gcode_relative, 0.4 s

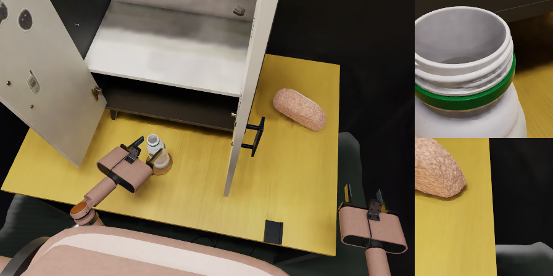R 373 -421 277, 93 -1 -36, -1 -100 3, 78. L 425 215 191, 87 -36 -35, -38 -92 0, 69. Camera 68 -43 1132, 41 8 -91, 19 -98 0

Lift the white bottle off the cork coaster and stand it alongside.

T1 G91 G1 X0.0 Y0.0 Z0.0 A0.0 B0.0 C0.0 S77.4
T2 G91 G1 X16.2 Y-5.4 Z-5.8 A0.5 B0.1 C-0.3 S28.5
